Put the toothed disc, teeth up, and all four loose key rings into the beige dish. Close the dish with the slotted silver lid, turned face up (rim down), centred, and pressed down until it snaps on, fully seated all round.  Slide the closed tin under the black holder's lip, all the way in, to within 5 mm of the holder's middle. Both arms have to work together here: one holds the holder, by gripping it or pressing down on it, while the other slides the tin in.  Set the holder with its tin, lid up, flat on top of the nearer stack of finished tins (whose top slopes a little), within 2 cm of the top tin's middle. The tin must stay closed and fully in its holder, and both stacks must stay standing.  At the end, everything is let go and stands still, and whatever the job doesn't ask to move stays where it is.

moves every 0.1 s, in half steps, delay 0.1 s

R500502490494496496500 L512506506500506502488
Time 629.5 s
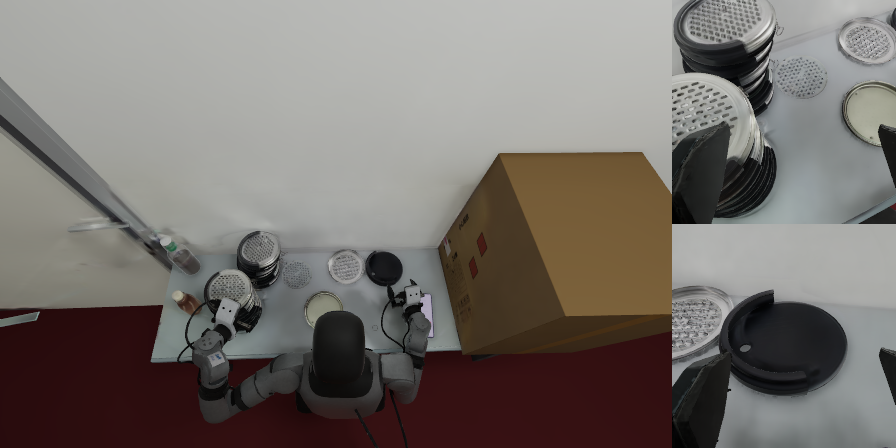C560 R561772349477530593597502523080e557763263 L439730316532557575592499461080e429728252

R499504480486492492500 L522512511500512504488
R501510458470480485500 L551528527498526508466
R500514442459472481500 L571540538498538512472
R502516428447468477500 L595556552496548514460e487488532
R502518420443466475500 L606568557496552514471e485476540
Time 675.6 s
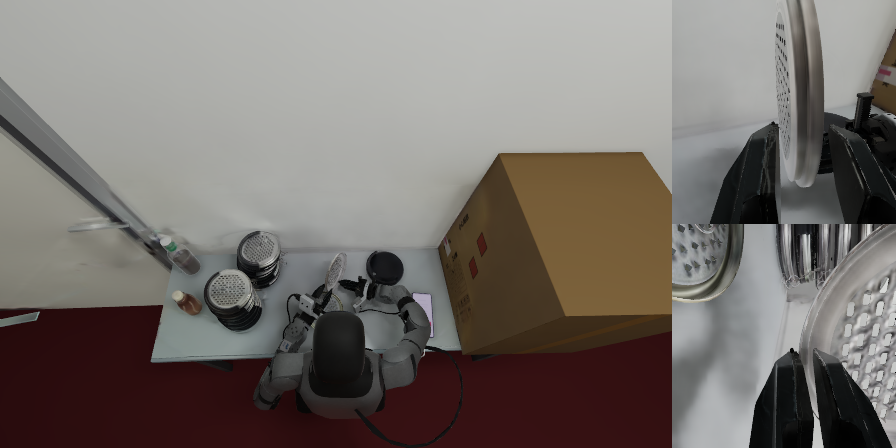C560 R507780351407520532484402515007e565745305 L498762341555497583581480445020e452763260

L502500498500500500487
L502500498500500500487
L502500498500500500487
hold
hold
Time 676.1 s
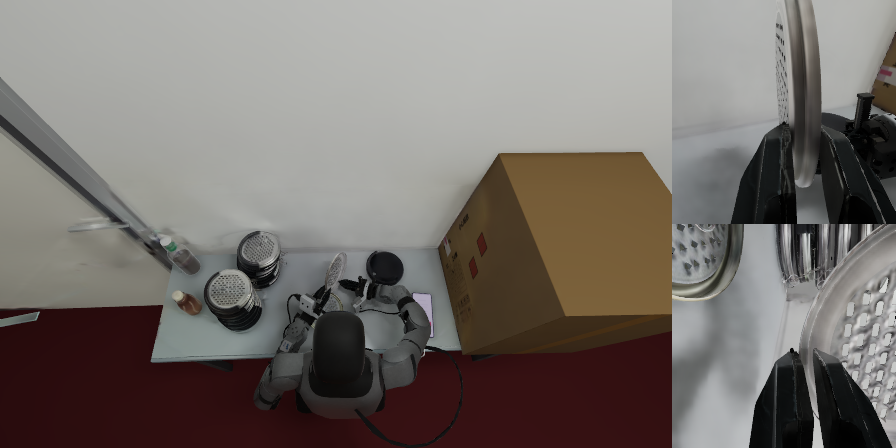C560 R507780351407520532484402515007e565745305 L498762341555497584582480446014e452763260

hold
hold
R500500500500498500514
R500500500500498500510
R500500500500500500508
L502500500500502498489
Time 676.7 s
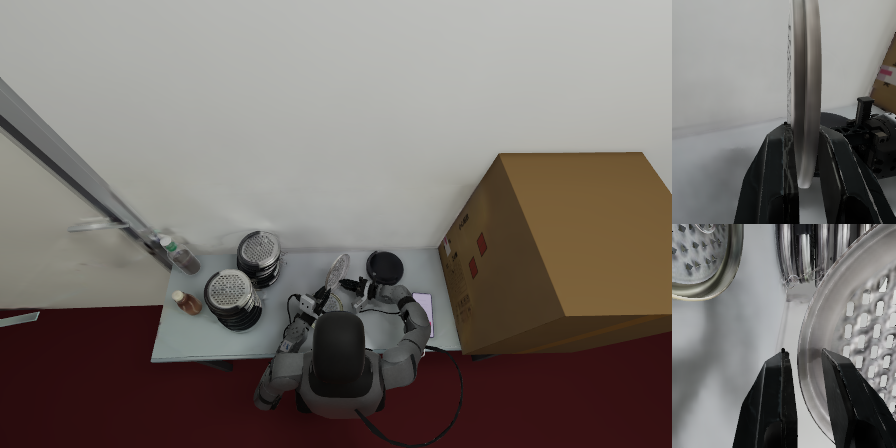C560 R507780351407520532485402516017e565744305 L498762341555497584582480446012e452763260

L502500500500502498489
L502500500500502500489
R504500498
R512498496
R526494491
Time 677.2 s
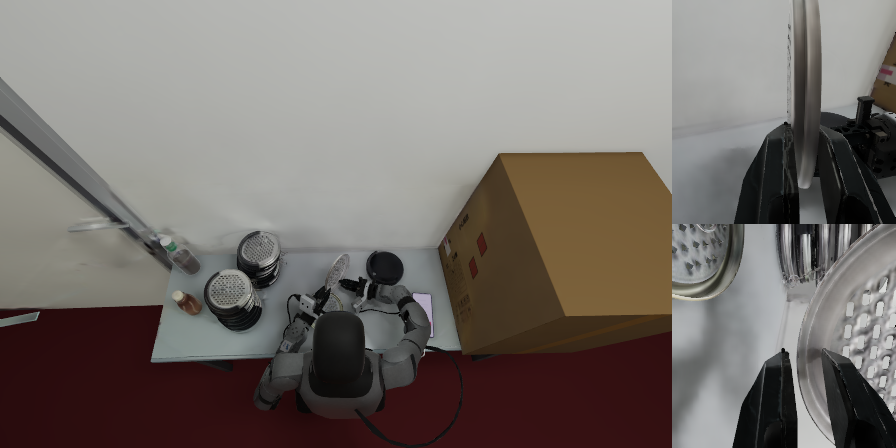C560 R507780351407520532484402515017e566744305 L498762341555497583581480445012e452763260

R538492489
R536492489 L494504498506500508490
R528494491 L488506494512500518490
R516496492492500498500 L482514482525504539490
R512500492484502496500 L477522475533508555490
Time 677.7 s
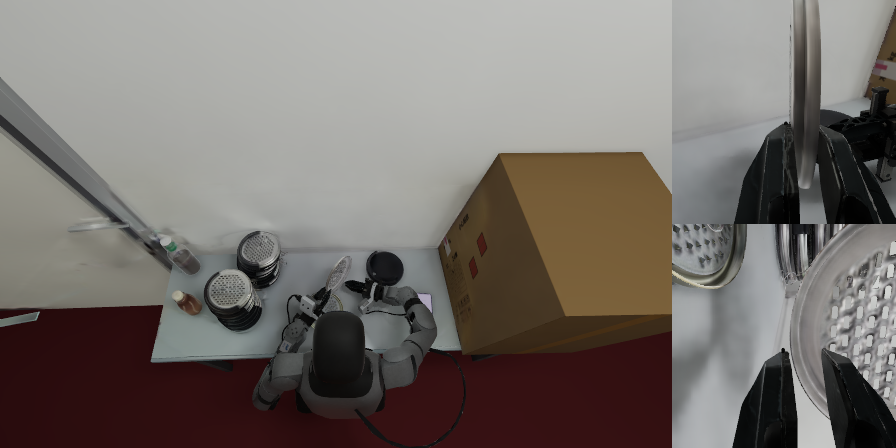C560 R513778349407520531484402515017e570743303 L498763340558497582581488442012e451762259

R512498486464504495500 L473526469544512569490
R514494482450506495500 L469526467550514575490
R513490478438508494500 L467528463554514579490
R511488474432508494500 L467528463554514579490e477474481
R511490472426508494500 L467528463554514579490e483474478
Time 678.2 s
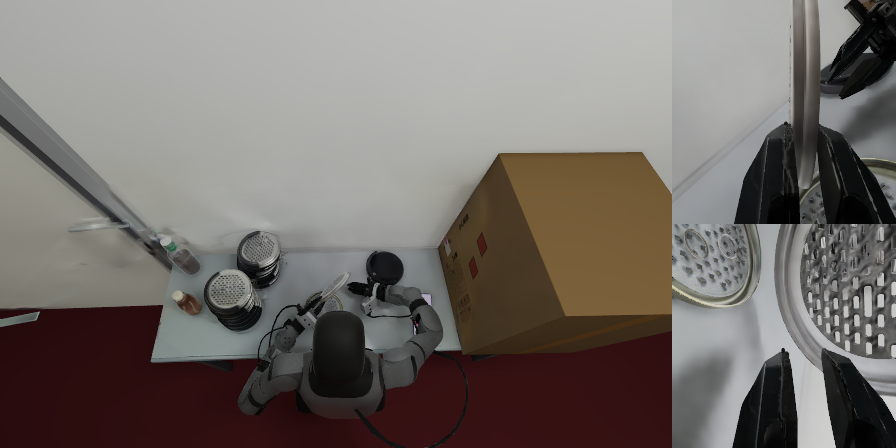C560 R515778346410534526480413545017e573740301 L493769332567505574565546439012e443756256

R511492472426508494500 L467528465554514581490
R511490474426508492500 L465530465552516581490
R511492472426508492500 L465530465552516581490
R513492472424508492500 L465530465550514577490
R513492472426510490500 L467524469548514573490
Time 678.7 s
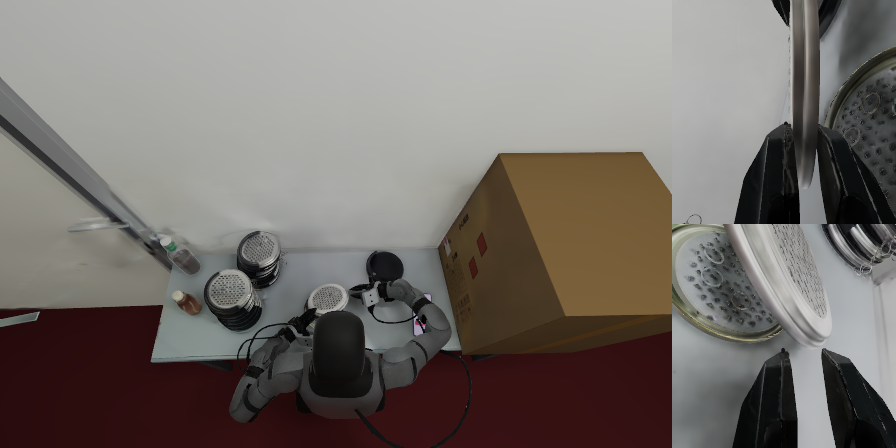C560 R517776339413549507478450584017e577734301 L487775324570519569516590460012e440750252

R515492474430510490500 L473516479537510555490
R515494474432508490500e502490502 L480510487529508541490
R511496480448506493500 L484504496517502520490
R510494492464506495500 L490502500508500510490
R506496496482504498500 L490500502
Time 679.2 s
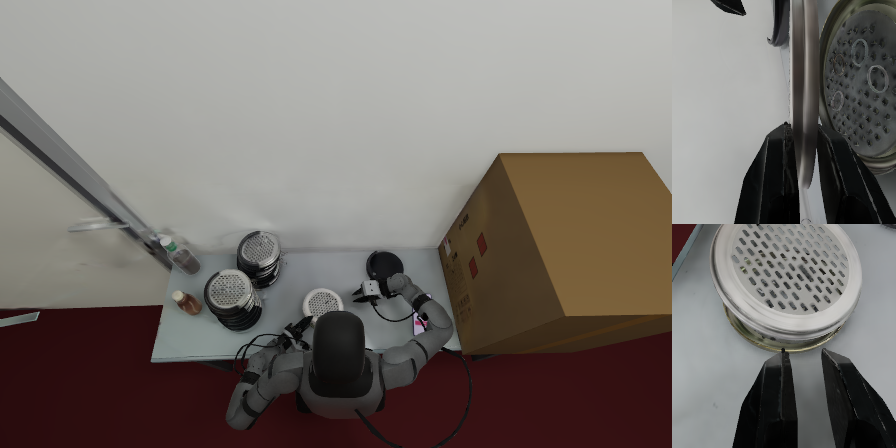C560 R519775334417554487481495598017e578731302 L484779319568526568482596480012e439746248

R504496502494502498500 L492500502
R504496504 L492498502
R504496504 L492498502
R504496504 L494498500
R504496506 L496500500
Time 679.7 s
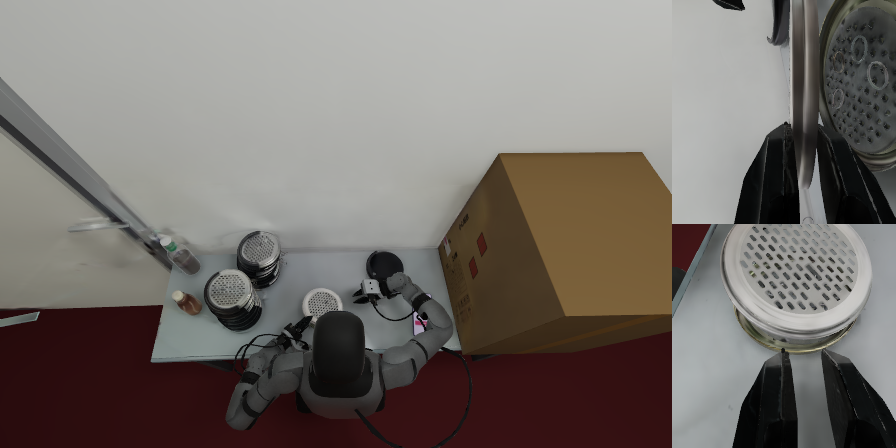C560 R519774333417553484482501598017e577731302 L483779319568526569482596481012e439746248

R504498506
R504498504
R502500504
hold
hold
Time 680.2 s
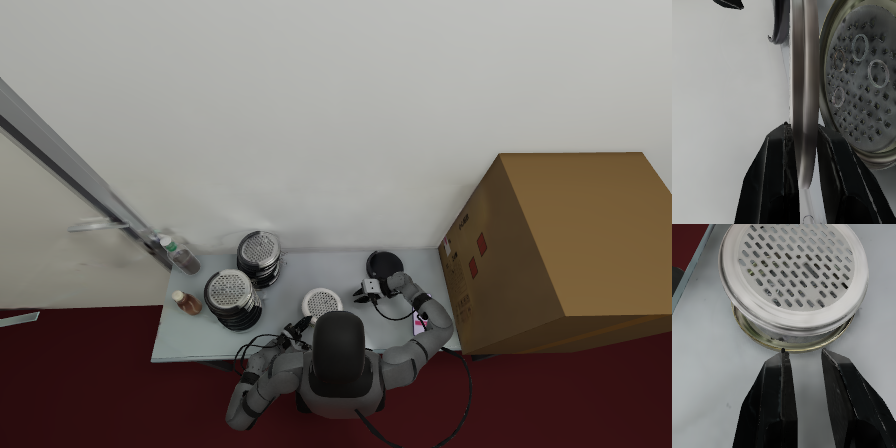C560 R520774334417554485482501598017e578731302 L483778319568526569482597481012e439746248

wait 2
L500508498
L500514496
L502520494
L504520494
L504512496
L504506498
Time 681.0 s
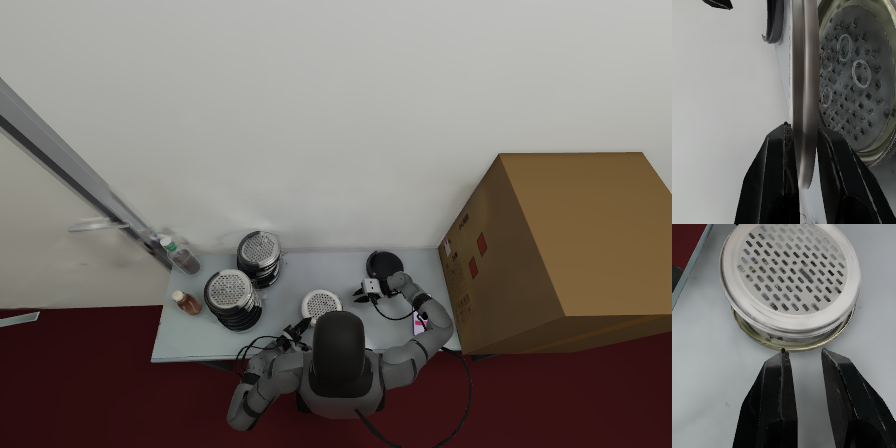C560 R520774334417554485482500598017e578731302 L483781318567527569481596481012e440747248

L504500498
L504500500
L504500500
L504500500
hold
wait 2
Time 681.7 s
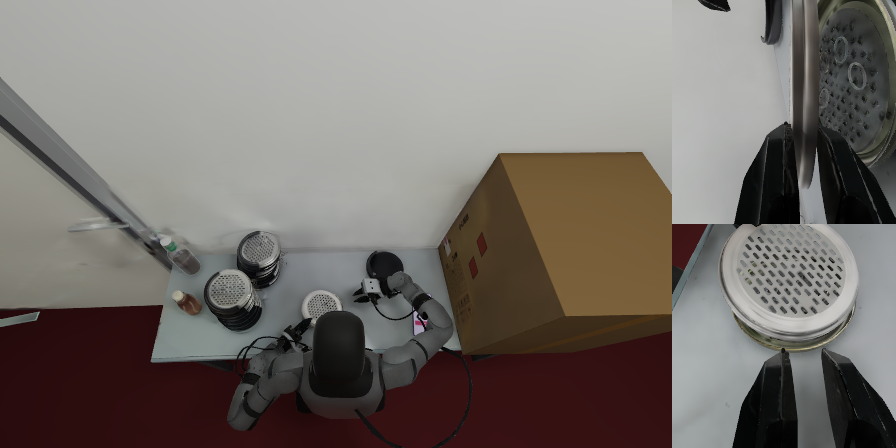C560 R520774334417554485482501598017e578731302 L483782318567526569482596481012e440747248

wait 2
L504504500
L506508498
L504506498500500500514
L502504498500500500507
L500500500500500500505
hold
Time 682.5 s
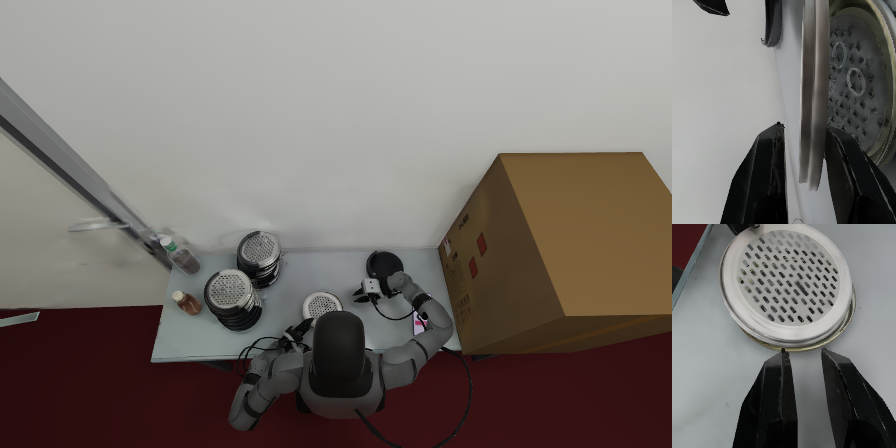C560 R520774334417554485482501598017e578731302 L484783318568526569482597481020e441748248

hold
hold
L500506500496500504500
L500510500492500508500
L500516500484500514500
L500518500478500519500
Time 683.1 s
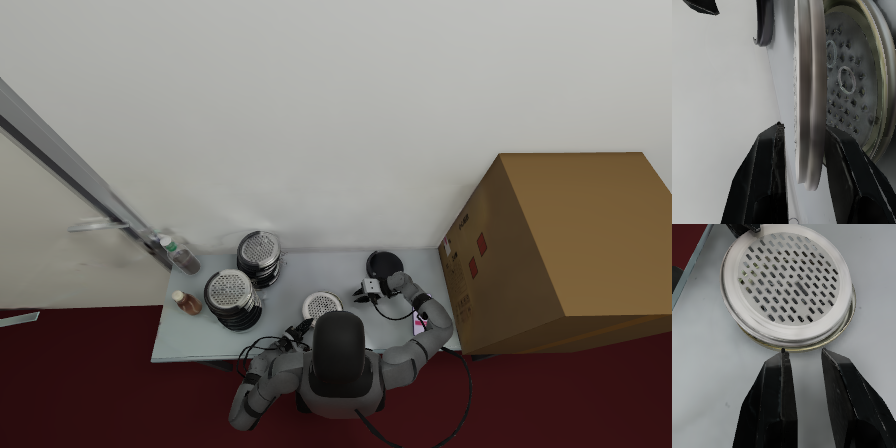C560 R520774334417554485482501598017e577731303 L484784318566531568479595478020e441748248

R490504496502498494500 L496518496478500519504
R480508495504496486500 L494516492482500518500
R454518487507492470493 L481506480490500510500
R435530480509490456493 L471500471494500506500
R417540474513486444493 L467494469
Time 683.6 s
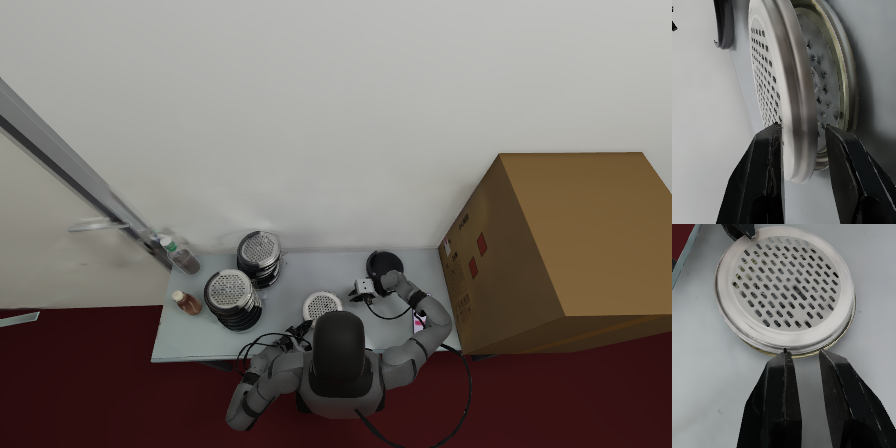C560 R514774334423563485479498598012e574729306 L482788316562547563468588466022e439746248

R415546470512486436500 L473490475
R423548474514486436494 L484490486
R437546480514490438500 L492494494
R460538489511496452500
R478528501509500464500
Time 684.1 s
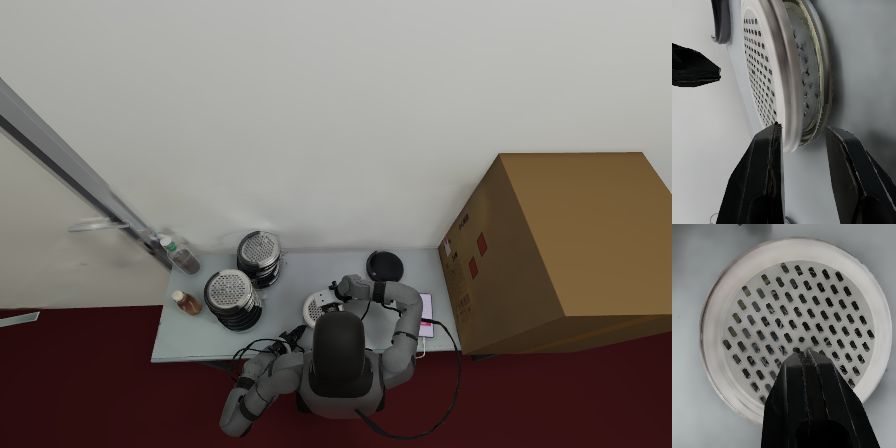C560 R493781327457589485464499593000e555725319 L477787312561547564467588467022e438741245

R498516506505504480500
R502508506504502490500
R506504504
R502502504
hold
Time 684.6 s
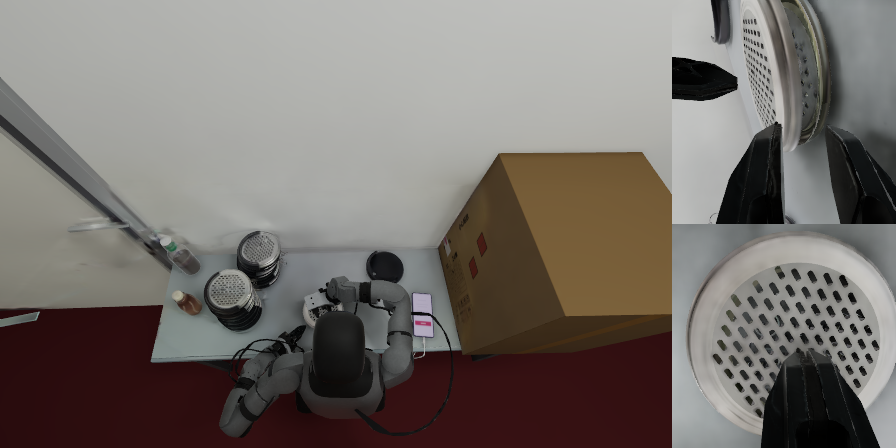C560 R492783328468594488465500594000e546724321 L477787312561547564467588466022e438740245

hold
R496504488
R491506472
R487512456
R485514452
R489516470
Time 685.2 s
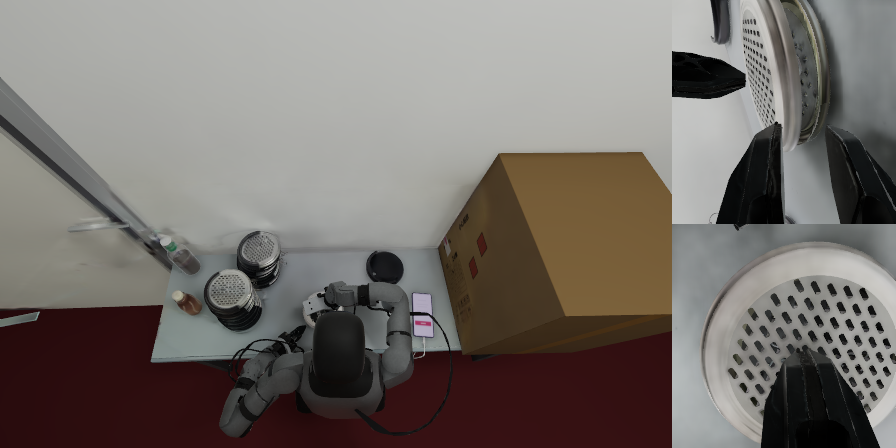C560 R490785324469594489465499594000e545726321 L477787312561547563467588466022e438740245

R494516488
R498516500
R498516504
R500512506
R500510504
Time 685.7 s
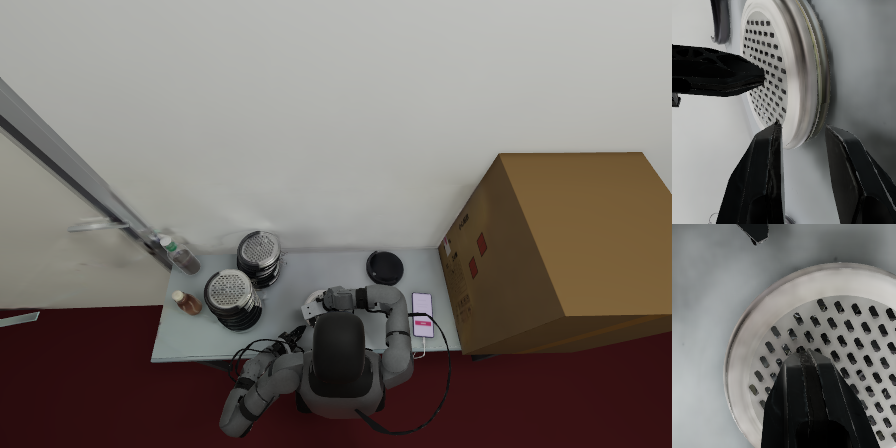C560 R489788322469594489466500594000e543728320 L477787312561547563467588466022e438740245

R502500502
R502492502
R506482516
R513474530
R513476536
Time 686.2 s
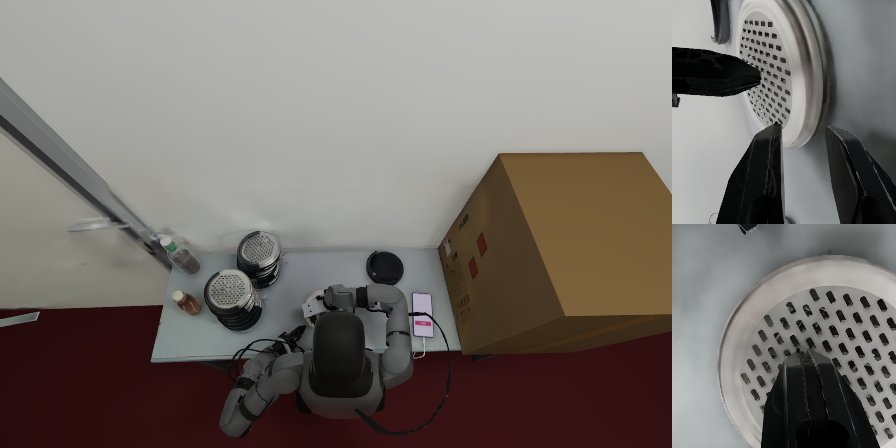C560 R490787324469594488465500594000e544727320 L477787311561547563467588466022e438740245

R511484534
R507492520
R504498510
R502500504
R502500504
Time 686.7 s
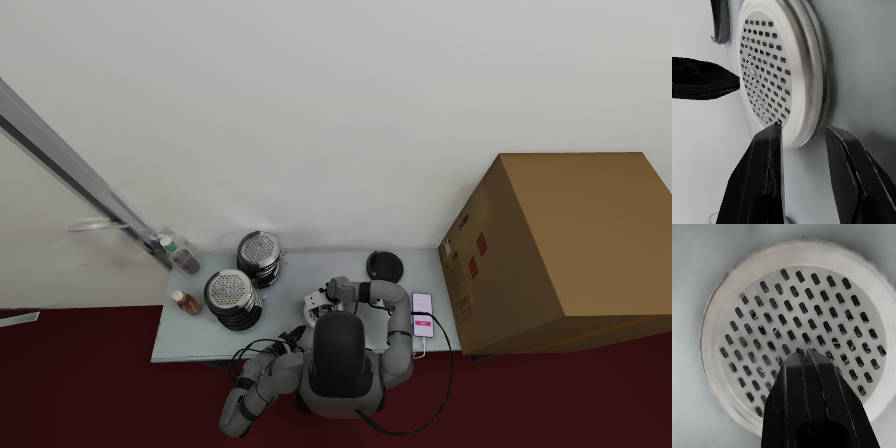C560 R492784328468594488465501594000e545724321 L477787311561547563467588466022e438740245

hold
hold
R502508502
R502518500
R502530498
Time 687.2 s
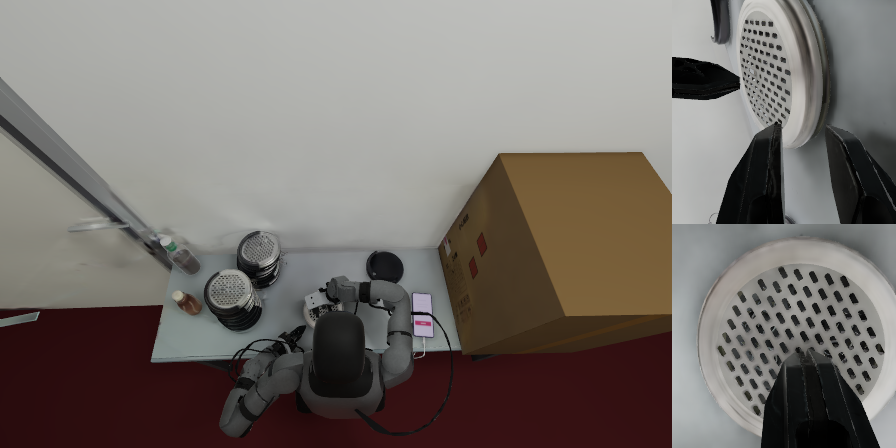C560 R492784329468594488465500594000e546725321 L477787311561547563467588466022e438740245

R502538496
R506538494
R512536494
R516534490
R522538485
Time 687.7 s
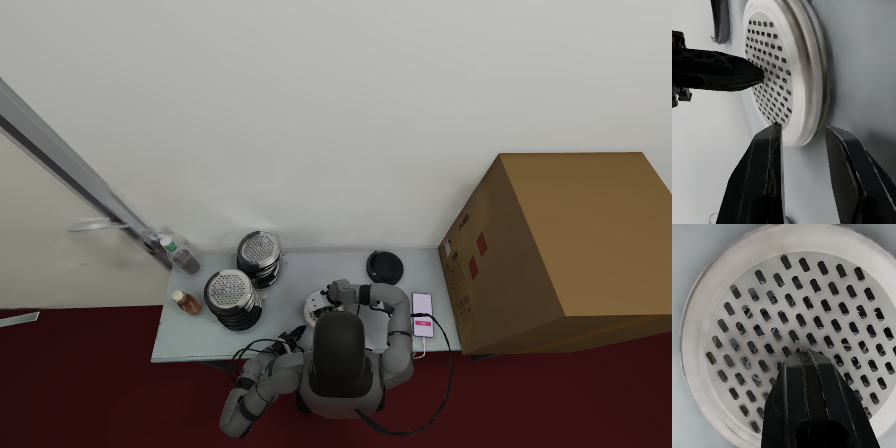C560 R493790328467594488465499594000e546728320 L477787312561547563467588466022e438740245

R522536485
R522538483496502494500
R524538483494504492500
R524536481494504490500
R518524486494504490500
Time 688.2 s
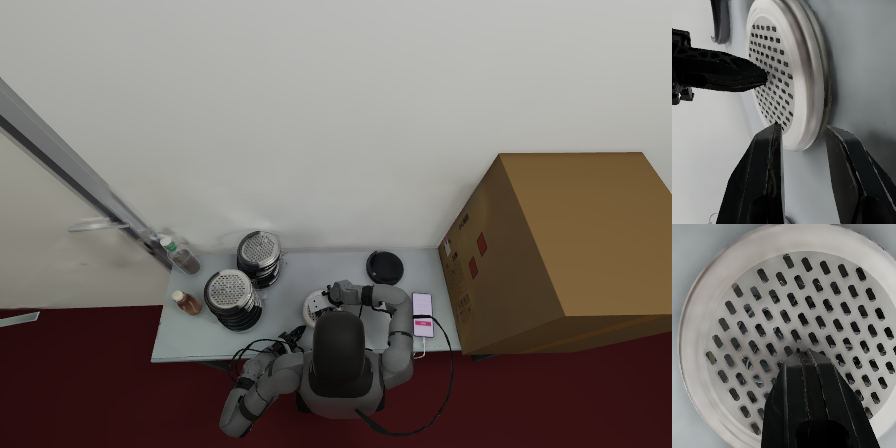C560 R492791329463592490463496593000e548729320 L477787312561547563467588466022e438740245

R512514488494504488500
R506492492494504488500
R498472496494504492500
R500460498494504494500
R490452498
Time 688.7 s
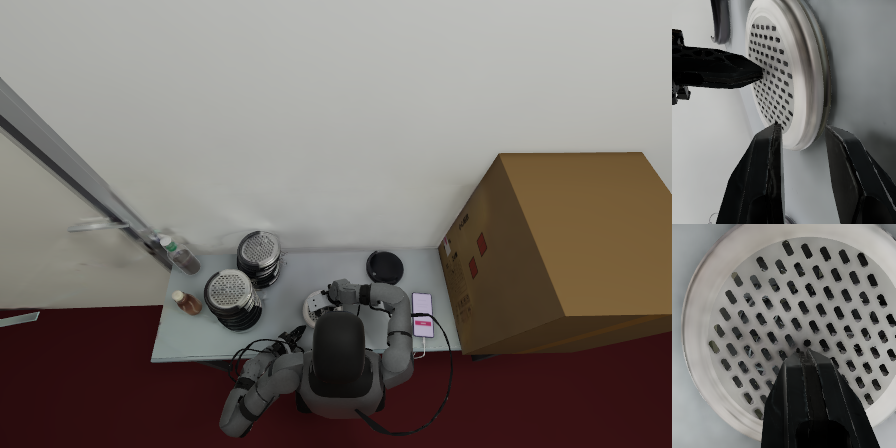C560 R493789329469595490465499594000e546727320 L477787312561547563467588466022e438740245

R496470494
R498488494
R498496496
R498496498
R498498498
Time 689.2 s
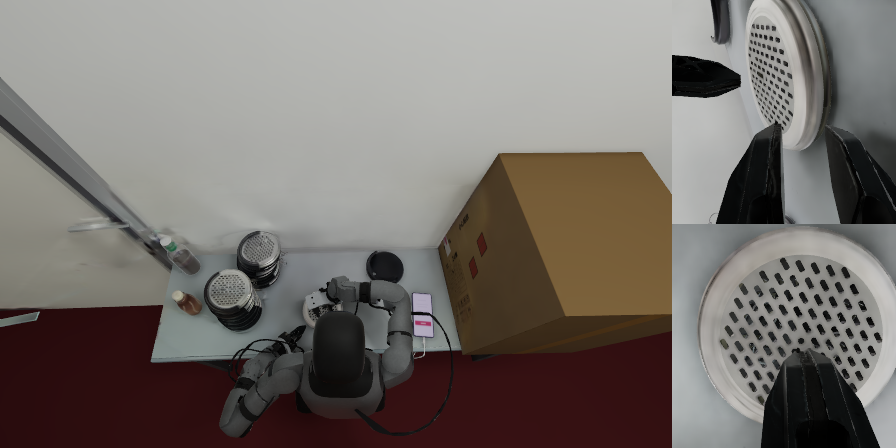C560 R492784329469594489465500594000e546724321 L477787312561547563467588466022e438740245

R498498498
hold
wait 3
R516500508500506504514
R532500515500510506507
R567500534498522514510
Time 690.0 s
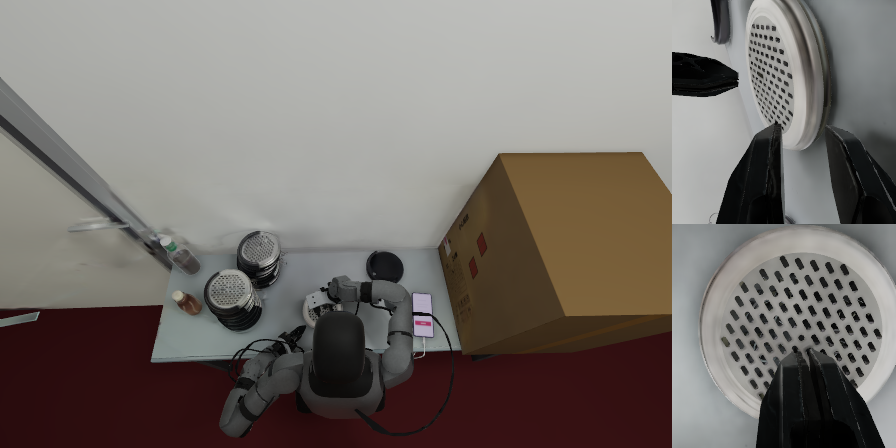C560 R494784330468594489468500595006e549724320 L477787312561547563467588466022e438740245

R587500546499528520500
R612498557499534524512
R614496561501534526508
R618494567501536528513
R622494573503538528509
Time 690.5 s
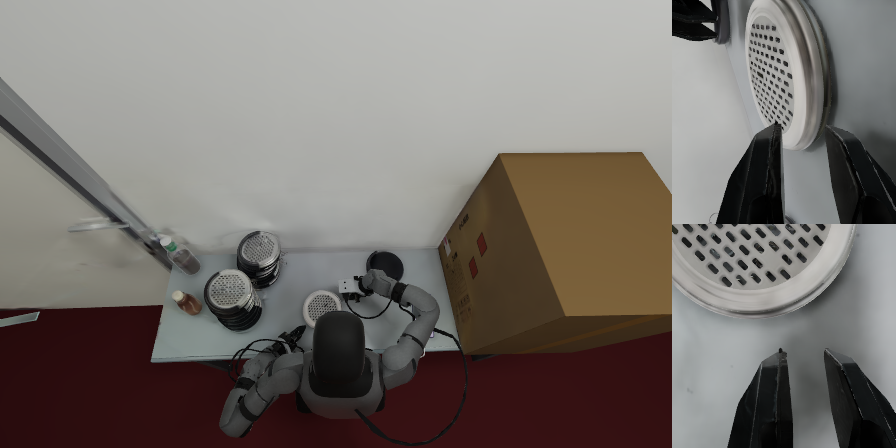C560 R518785341453588497494500600021e568725313 L477787312561547563467588466022e438740245

R618494571503538526511
R616494569503536524507
R589494554503528520500
R569494542502522514500
R535496519500510508500
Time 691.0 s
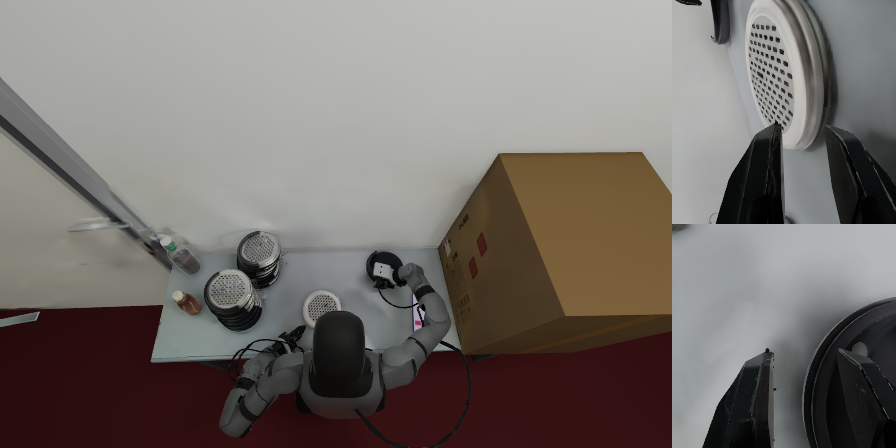C560 R542785354441580512520500598034e575728306 L477787312561547563467588466022e438740245

R514500508500506504500
R506502500
hold
R504502500
hold
hold
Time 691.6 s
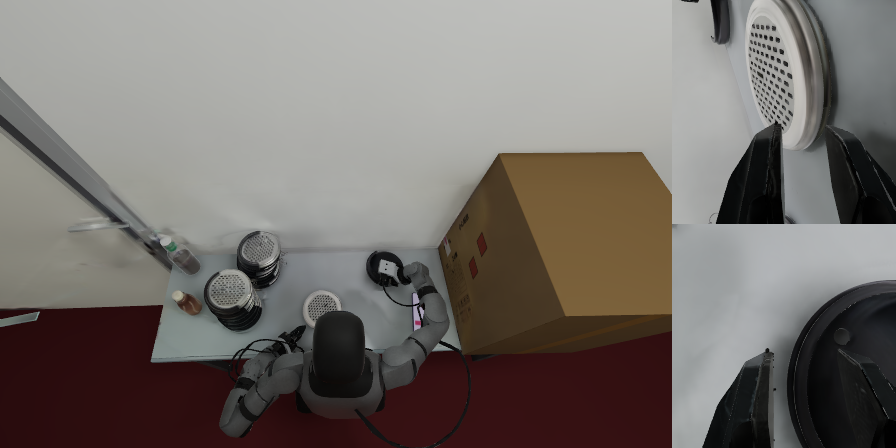C560 R544784356439578514523500597034e575729306 L477787312561547563467588466022e438740245

hold
R506508496
R512516494
R514530492498500500496
R512538492
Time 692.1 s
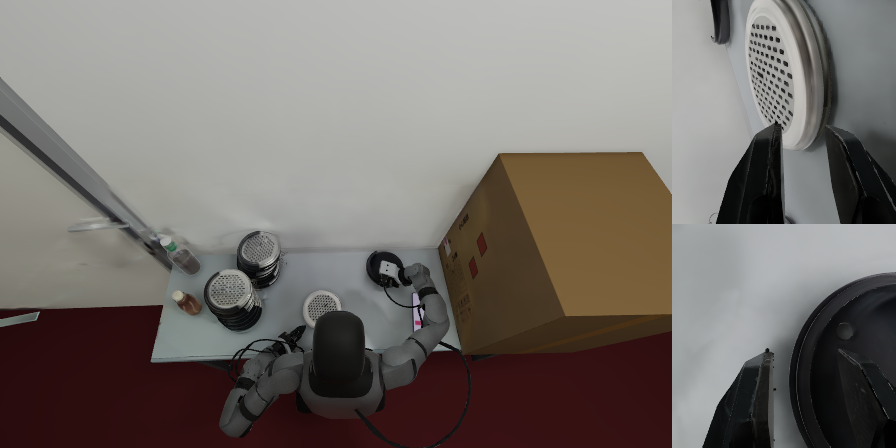C560 R545786355439578515524501597034e575730306 L477787312561547563467588466022e438740245

R506536494
R506528498
R502516498
R502510496
R502506496500498498470
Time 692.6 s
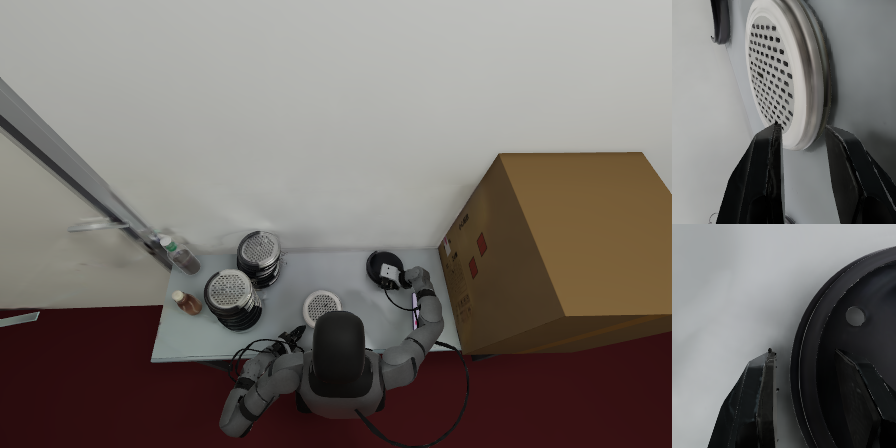C560 R546791355438577514524501597031e572734306 L477787312561547563467588466022e438740245

R502504496500498498470
R500504496500498498483
R500504496500498498488
R502504498498500498488
R502504498498500498488
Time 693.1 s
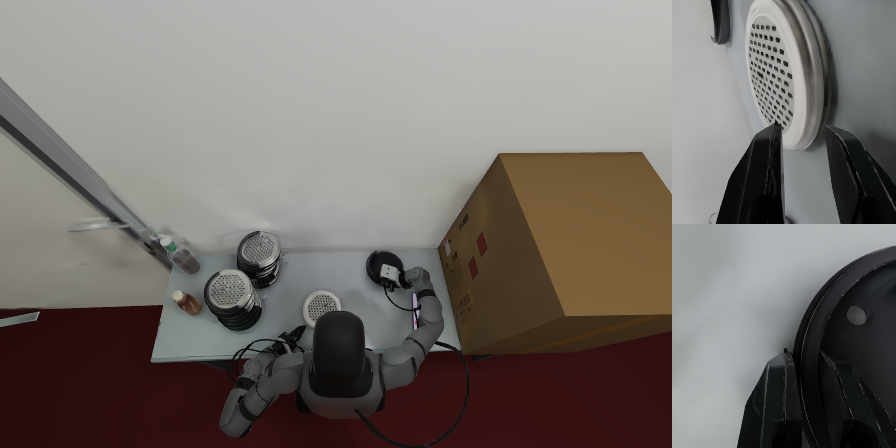C560 R546792355439578514523500597014e573734306 L477787312561547563467588466022e438740245

R502498498
R500490498
R490480500498510498490
R478470507500522500490
R448472513502542502490 L498504508496508504500
R423478520502558504490 L494506516494516508500
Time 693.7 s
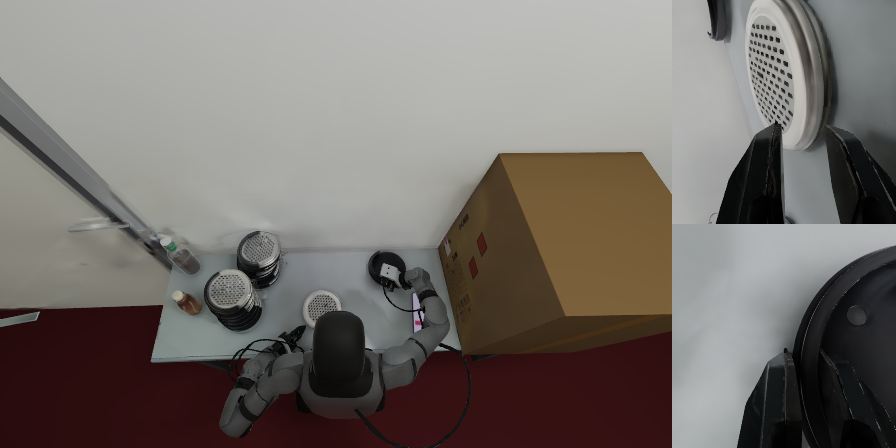C560 R546790355443580519532501595014e575731305 L477787312562547563467588466022e437740246

R409484522502570504490 L489512530486532516505
R409490520500576504490 L483520538481542523505
R409492520500578504490 L485520534480538519500
R409490520500578504490 L487520520482528514500
R415486522500580504490e420576518 L490516504486514506500
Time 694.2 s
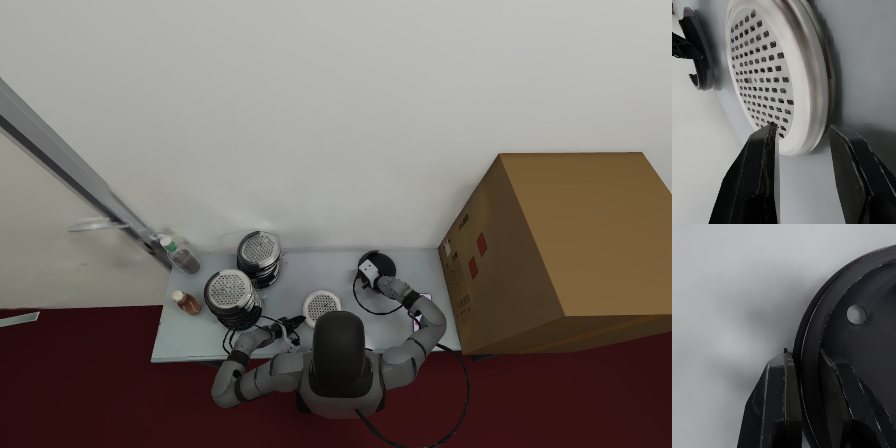C560 R528790359461579547576498565014e572735306 L475788319569559542448580472026e430740262

R419484524502580504490e400576515 L492508500492506504500
R425484528502582504490 L494504500
R433484532504584500490 L496500506
R435488528502580500490 L496500506
R439488528504576500490 L494498508
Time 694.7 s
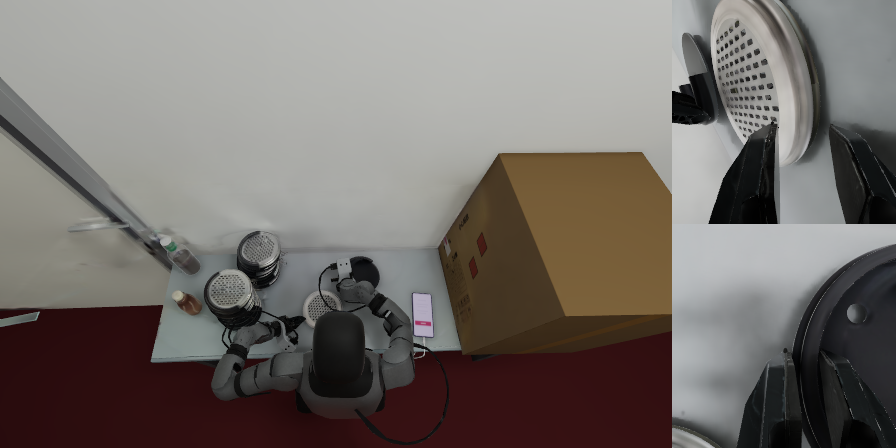C560 R509790362493580560599499512014e549748309 L475790319569563535445578470026e429740266

R459490523504560500490 L496498508
R474494517504544498490 L496498506
R488494510504524500490 L498498504
R490492506504508500490
R492490504
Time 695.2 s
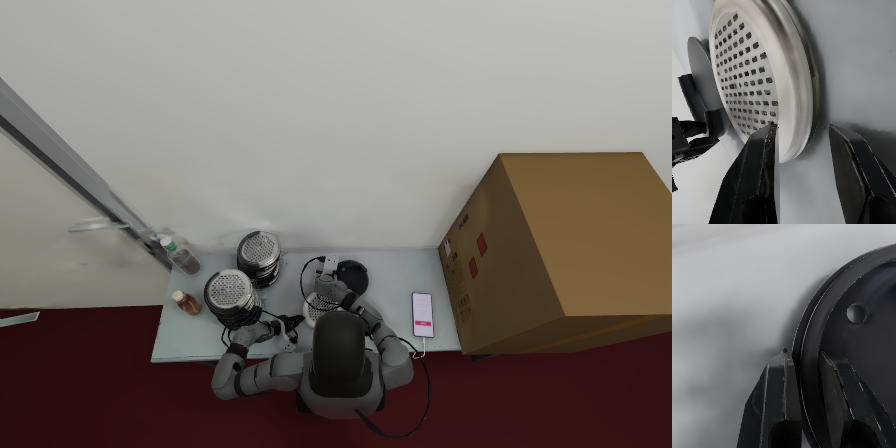C560 R502790365516580558597498476014e530745310 L474790319569563536445578470026e429740266

R488488504506498502490
R486486504506496502490
R486488504506496502490
R486490502
R490492502
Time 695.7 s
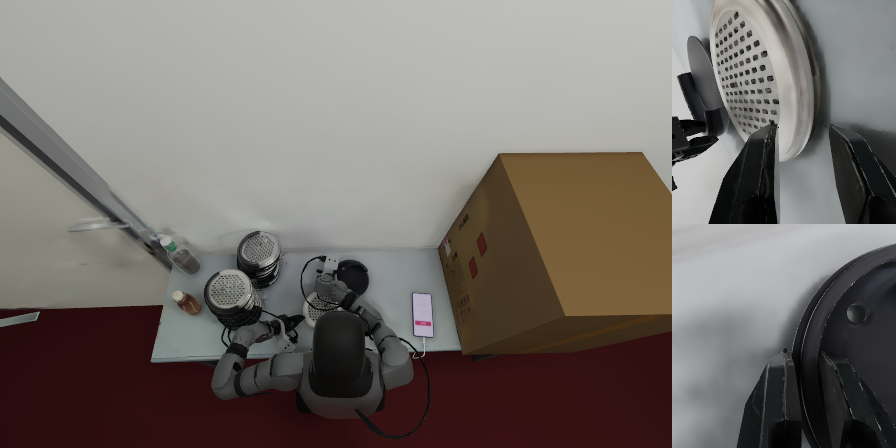C560 R502789366517579559597498475014e530745310 L474790320569563536445578470026e429740266

R492494500
R496496500
hold
hold
hold
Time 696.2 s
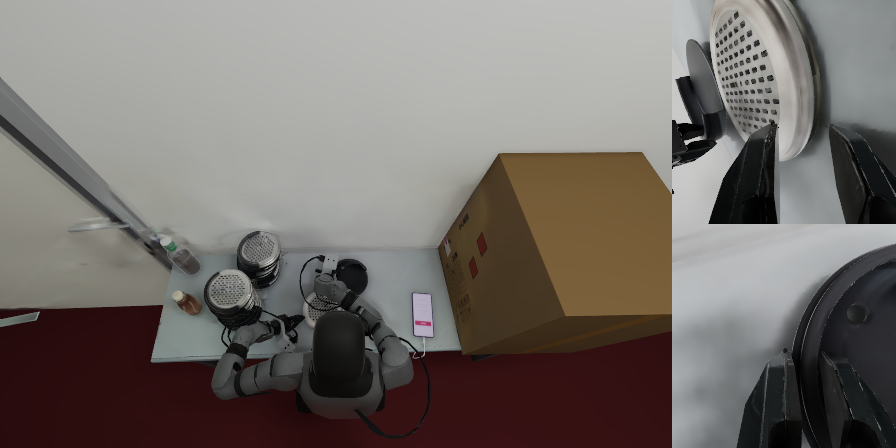C560 R501788366515578560597499477014e530745310 L474790320569563536445578470026e429740266

hold
R502506500
R502510500
R504518498
R504526496
R504524496
R504520498
R504514498498502500525
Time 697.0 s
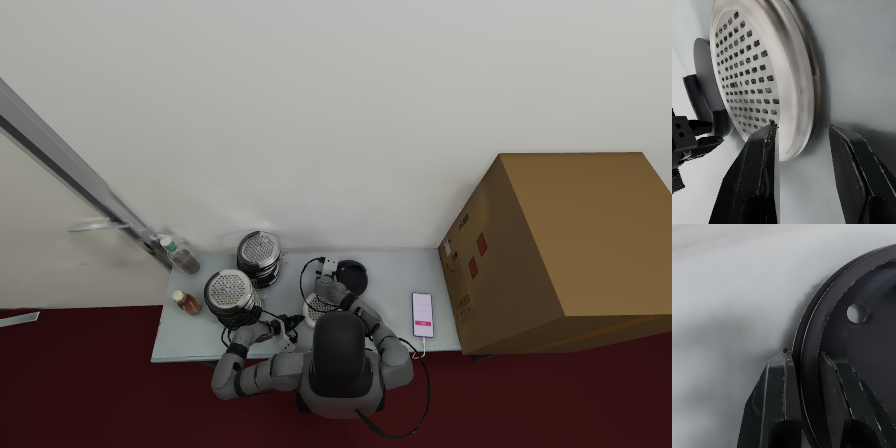C560 R501791366515578561597499477014e529746309 L474790320569563536445578470026e429740266

R502510498498502500525
R502506498498500500520
R502504498
hold
hold
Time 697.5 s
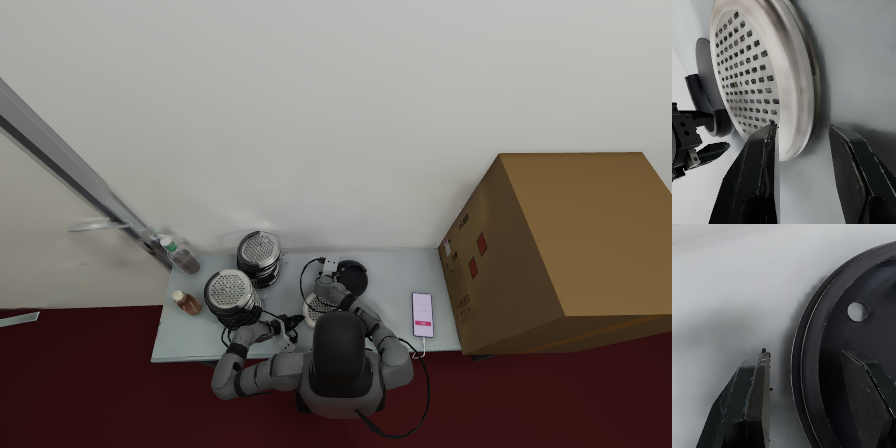C560 R501792366515578560597499477038e529746309 L474790320569563536445578470026e429740266

R502504498
R502492498
R502482500
R500458498
R500442498
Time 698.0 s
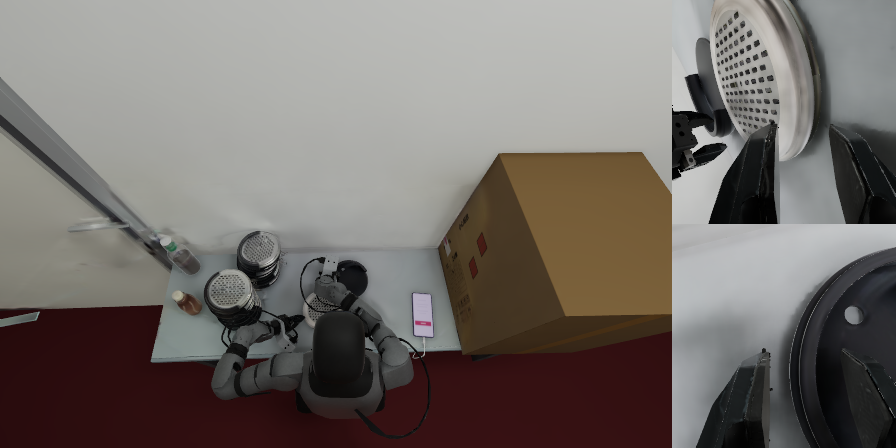C560 R501790366516578561597498477038e530746309 L474790320569563536445578470026e429740266

R494436498504492508500
R494442496508484514500
R490466492517470526500
R490484488521460533500
R486496486527450541505
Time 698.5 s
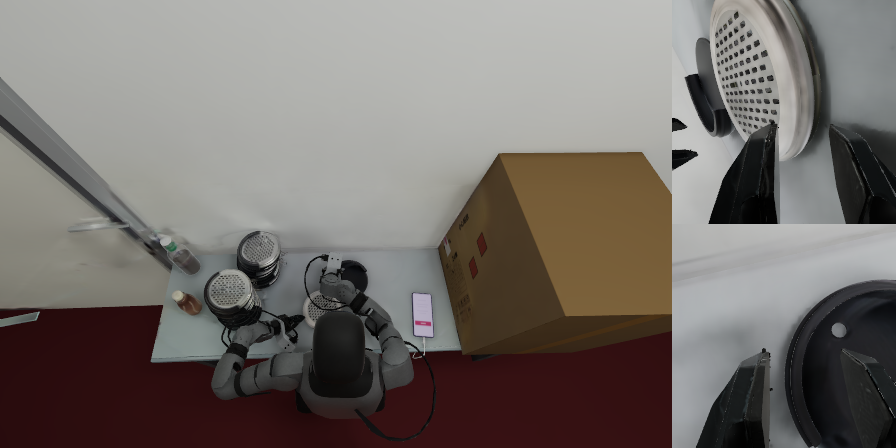C560 R502782365503575566599507487038e539748309 L474790320569563536445578470026e429740266

R480496487531446543505
R480496487533446543500
R480494487533446545500
R487496480525450541500
R493496472517454538500
